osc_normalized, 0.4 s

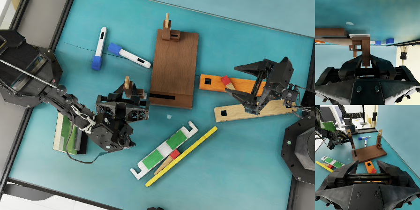R 117 -158 141, 16 93 -33, 98 -17 -1, 65. L 29 133 83, 86 11 -50, -14 99 -1, 24. Camera -206 -21 979, 23 6 -97, 26 -97 0

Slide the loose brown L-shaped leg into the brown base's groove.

[0.000, 0.000, 0.000, 0.000, 0.000, 0.000, -1.00, 0.003, -0.019, 0.007, 0.002, -0.013, 0.006, 1.00]
